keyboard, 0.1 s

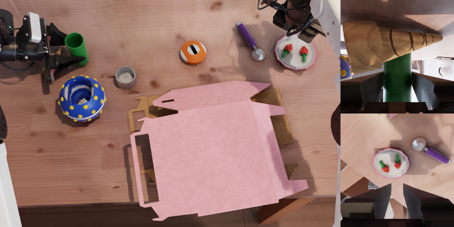R 285 767 524, 21 95 25, -80 2 59, 20. L -217 834 514, 90 38 21, -22 -2 98, 43. Camera 885, 0 92 39, 100 0 0

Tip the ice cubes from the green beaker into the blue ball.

R> x1 L> f2 x14
